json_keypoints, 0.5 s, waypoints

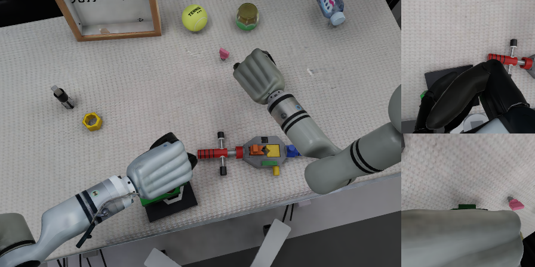R 495 -156 60, 28 -15 -95, 82 56 15, 65, tips -21 85 123, -33 139 136, -29 87 77, -41 86 60, -60 81 54. L 335 80 121, 31 -11 -95, -3 -99 10, 28, tips 17 94 112, 42 117 138, 36 84 80, 49 85 63, 64 81 53. Camera 154 62 770, 31 -8 -95, -22 -98 0
{"right": {"points": [461.1, -138.0, 173.6, 459.7, -179.8, 53.3, 529.4, -132.2, 66.2], "thumb": [-20.6, 84.7, 123.1], "index": [-32.6, 139.4, 136.5], "middle": [-28.7, 87.0, 77.5], "ring": [-40.9, 86.0, 60.1], "little": [-59.9, 80.6, 54.3]}, "left": {"points": [298.0, 92.6, 234.6, 334.0, 55.8, 123.6, 335.7, 103.5, 118.7], "thumb": [16.8, 93.9, 112.0], "index": [41.5, 116.7, 137.9], "middle": [35.5, 84.2, 80.4], "ring": [48.6, 85.4, 63.4], "little": [64.1, 81.1, 53.1]}}

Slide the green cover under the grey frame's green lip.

{"right": {"points": [466.0, -166.6, 189.9, 472.4, -153.9, 69.1, 503.9, -131.3, 79.8]}, "left": {"points": [361.6, 94.3, 242.1, 378.0, 39.1, 134.1, 370.6, 84.4, 120.4], "thumb": [16.7, 94.2, 111.6], "index": [41.5, 116.2, 137.8], "little": [64.2, 81.1, 53.2]}}
